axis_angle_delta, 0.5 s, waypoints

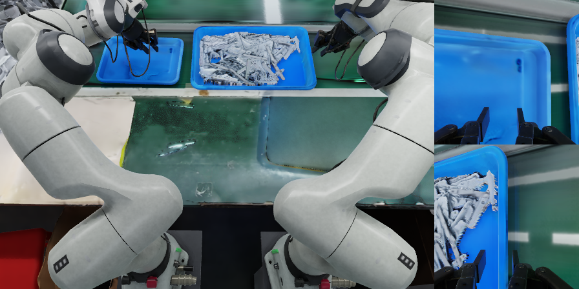R 751 -356 56, 21 38 -90, 0 -92 -39, 38. L 762 291 51, 18 -34 -92, -3 -94 34, 38. Camera -119 16 923, 47 1 -88, 1 -100 -1

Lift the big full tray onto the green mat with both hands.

right position: 0.0 0.0 0.0; gripper: 3.8
left position: -0.5 -13.3 1.0; rotation: -0.43 0.90 -0.07 7.2; gripper: 3.8
